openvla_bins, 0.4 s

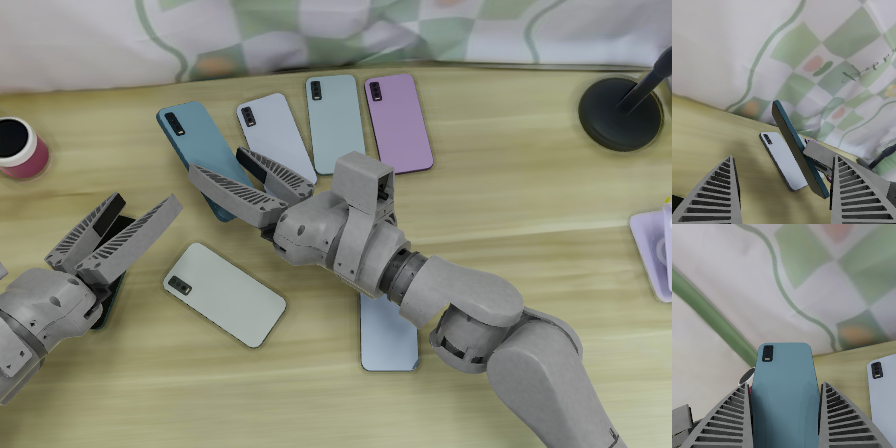R -131 -67 728, -80 -48 36, 54 -32 78, 71. L -216 -19 688, 49 -67 55, 78 5 -63, 94. Camera 773, 3 -32 -95

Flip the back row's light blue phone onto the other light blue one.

155 135 114 105 90 164 113 159 115 117 122 174 115 204
